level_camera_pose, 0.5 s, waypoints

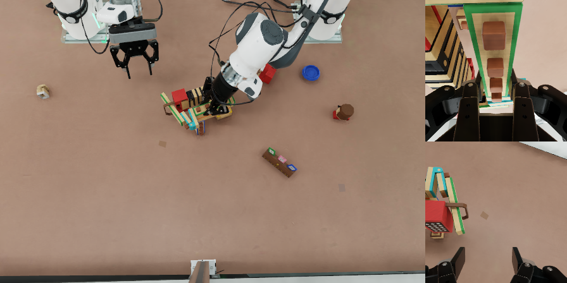R -219 787 490, 4 85 -53, -95 -14 -29, 64. L -11 864 407, -47 86 -19, 35 -1 -94, 32. Camera 1050, 1 95 32, 100 -2 0
R445697372504585447405486471064 L497716352453586481535499406032

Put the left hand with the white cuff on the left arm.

R391708381484595473405478477059 L497716352453586481535499406000
